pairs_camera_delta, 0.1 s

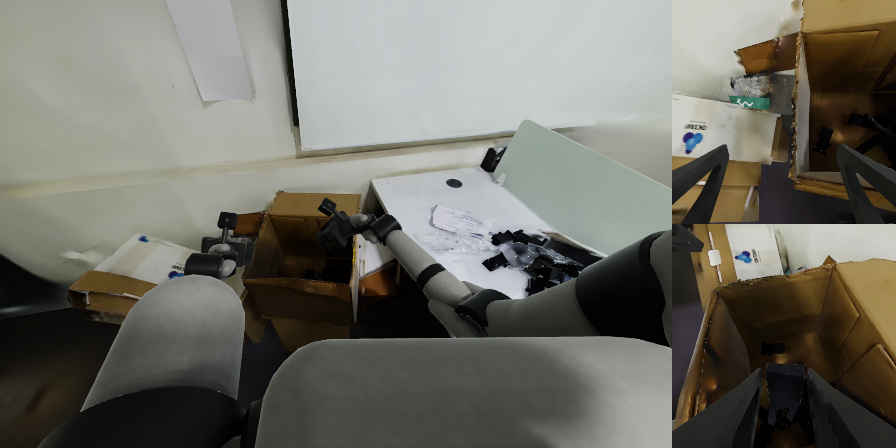R -45 34 769, -77 24 59, 31 -67 67, 38. L -306 72 718, -11 -7 99, 99 12 12, 89. Base. Camera 702, -2 -71 -71

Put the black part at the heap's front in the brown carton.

R: position x=-6 y=-1 z=+2 rotation rx=-0.4 ry=+0.1 rz=+0.6 grip=+26 | L: position x=+0 y=+0 z=+0 rotation rx=+0.1 ry=-0.1 rz=+0.0 | base forward=+0 left=+0 turn_left=+0.0
